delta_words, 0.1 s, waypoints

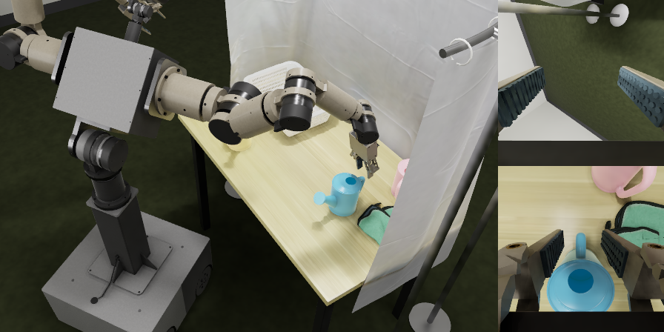R 382 1211 1148, 22 96 14, 55 0 -84, 42. L -359 1035 1760, 41 78 47, -70 60 -39, 75. Base. Camera 1349, 0 72 69, 100 0 0

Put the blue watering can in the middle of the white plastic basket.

R right 1 down 4 near 1 tipright 1 close 1 L right 0 tipaway 0 open 1
